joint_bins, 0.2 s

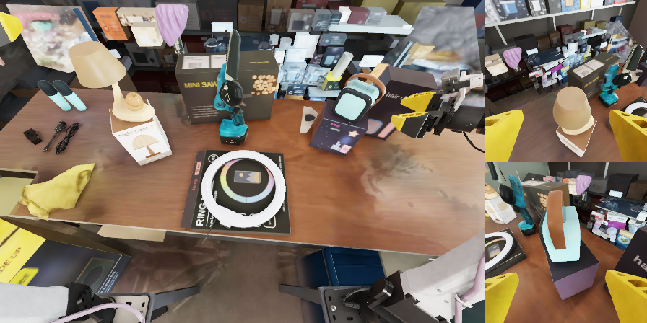R joints -38 118 105 -66 -71 -74, 430 -445 225, 63 71 -32, 73 -68 -6, 93. L joints 28 99 121 -56 55 31, 424 378 432, 81 -50 -31, -54 -84 -5, 93. Camera 63 -7 548, 54 -2 -84, -2 -100 1

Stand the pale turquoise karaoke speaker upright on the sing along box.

done
